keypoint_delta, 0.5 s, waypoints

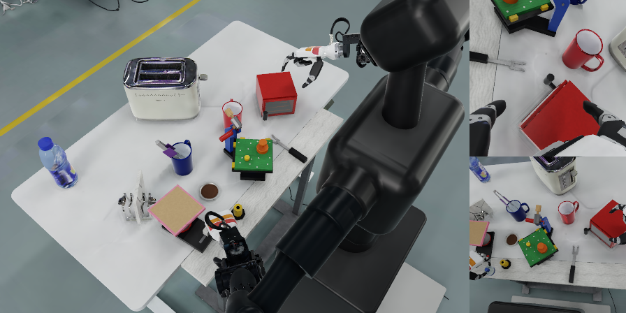R 197 935 1025, -55 74 -38, -76 -26 60, 80, tips -15 81 203, -18 183 213, -23 117 143, -43 121 142, -62 127 142. L -11 1095 526, 24 97 9, -38 0 93, 37, tips 1 117 184, 6 180 186, 14 135 130, 34 139 128, 53 146 128. Camera 1135, 0 81 59, 100 0 0

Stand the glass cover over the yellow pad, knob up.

R500500500504501497496499503t500500500 L501502501514500465486500534t500511498i500489496l500500500
